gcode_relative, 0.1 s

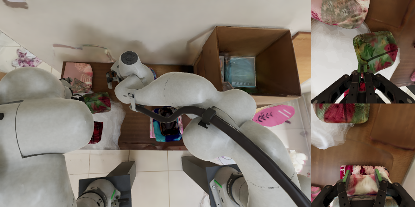R 556 165 86, -2 14 -99, 99 17 0, 66. L 463 432 97, 2 -25 -97, 10 -96 25, 9. Camera 241 63 1016, 21 -6 -98, -8 -100 4

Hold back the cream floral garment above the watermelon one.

T1 G91 G1 X0.0 Y-0.5 Z0.2
T2 G91 G1 X-2.0 Y13.9 Z-4.9 A1.5 B0.3 C-2.3 S0.1
